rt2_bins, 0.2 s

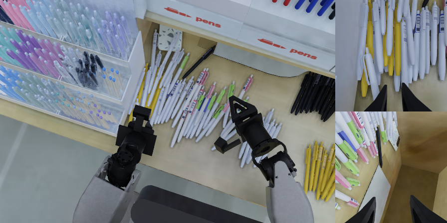R 476 -27 111, 67 66 -34, 15 33 93, 43. L 358 193 48, 71 3 -71, 3 -100 0, 18. Camera 154 53 1193, 22 7 -97, 32 -95 0

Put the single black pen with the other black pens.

0 135 145 124 104 139 127 150 128 128 128 128 128 128 205
